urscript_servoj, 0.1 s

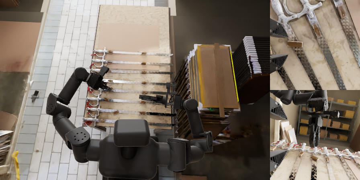R joints -7 -40 8 -104 -124 69 -9, 352 -46 193, 11 97 -23, 15 -25 -96, 68. L joints -54 47 -47 -85 120 87 49, 435 220 84, 9 -22 -97, -41 -90 17, 40. Camera 39 -21 1313, 31 2 -95, 8 -100 1
servoj([-0.1296, -0.7026, 0.1313, -1.8117, -2.1613, 1.2116, -0.1505]) # right
rq_move(94) # right
servoj([-0.9423, 0.8132, -0.8220, -1.4888, 2.1026, 1.5227, 0.8598]) # left
rq_move(160) # left

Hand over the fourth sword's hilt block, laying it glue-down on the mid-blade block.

servoj([-0.1730, -0.6574, 0.1854, -1.7476, -2.1670, 1.2261, -0.1211]) # right
rq_move(96) # right
servoj([-1.0599, 0.7757, -0.9925, -1.4198, 2.1645, 1.4950, 0.9275]) # left
rq_move(162) # left
